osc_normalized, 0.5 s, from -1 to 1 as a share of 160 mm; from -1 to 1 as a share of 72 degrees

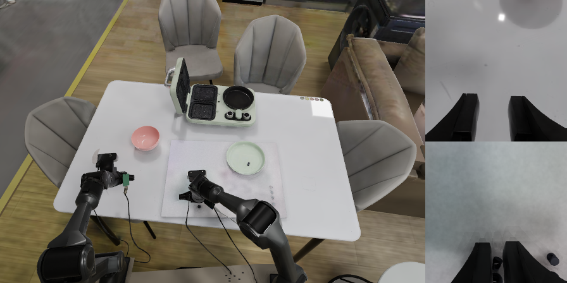R 285 32 26, 16 4 -99, 19 -98 -1, 8. L 292 347 143, 47 9 -88, 17 -98 -1, 24. Camera -99 -29 1029, 56 3 -83, 9 -100 3

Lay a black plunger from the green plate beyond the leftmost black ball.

[-0.014, 0.002, -0.004, -0.002, 0.002, 0.003, 0.46, 0.000, 0.000, 0.000, 0.000, 0.000, 0.000, 0.45]
